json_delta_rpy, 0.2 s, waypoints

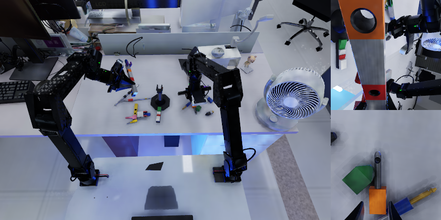R 366 -183 39, -24 -6 -97, -14 99 -3, 24. L 346 116 213, 3 -86 -52, 7 -51 86, 16. Camera -195 -25 835, 54 0 -84, -3 -100 -1

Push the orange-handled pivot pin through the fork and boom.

{"right": {"position": {"x": 0.3, "y": -1.1, "z": -19.4}, "rotation": {"roll": 0.7, "pitch": -1.4, "yaw": 0.2}, "grip": 0.27}, "left": {"grip": 0.00}}
